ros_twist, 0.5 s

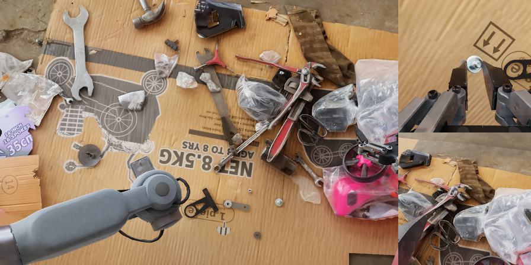R 418 -322 250, 78 22 -58, 26 -96 -2, 101. L 216 138 66, -1 4 -100, 50 -87 -4, 17. Camera 126 42 1218, 24 2 -97, 6 -100 0

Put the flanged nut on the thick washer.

right_twist: {linear: {x: 0.000, y: 0.000, z: 0.000}, angular: {x: 0.00, y: 0.00, z: 0.00}}
right_gripper: {position: 0.101}
left_twist: {linear: {x: 0.026, y: -0.245, z: -0.004}, angular: {x: 0.00, y: 0.00, z: 0.00}}
left_gripper: {position: 0.009}
